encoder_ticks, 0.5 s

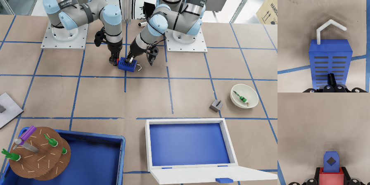R joints 126 -88 139 -142 -90 140, 222 -55 21, 0 -1 -100, -97 25 0, 39. L joints -112 -92 -142 -32 64 -98, 240 5 48, -11 -41 -90, 96 -26 0, 0. Camera 878 10 813, -50 6 -86, 2 100 6
3477,1048,3635,433,1020,3635,39,779,1004,430,1688,2777,932,0

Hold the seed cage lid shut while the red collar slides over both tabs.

3484,1057,3625,435,1019,3642,0,779,1004,430,1688,2777,932,0
